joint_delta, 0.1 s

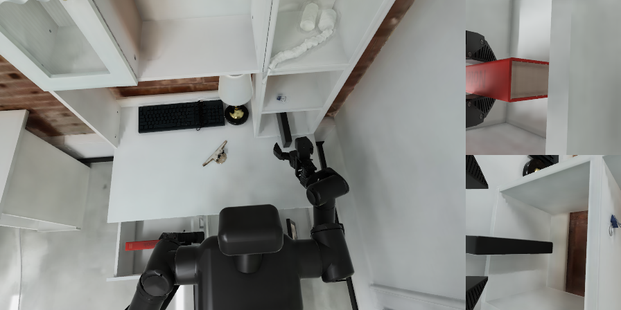R joints 3 -13 -10 -146 -34 82 -11, 483 -236 131, 81 12 -57, 14 -99 -1, 108. L joints 47 28 -17 -130 -125 38 -97, 96 372 -77, 4 64 -77, -100 0 -5, 37. Camera 15 25 1199, 37 -1 -93, -7 -100 -2

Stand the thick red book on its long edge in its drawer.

L499487504509500495509484
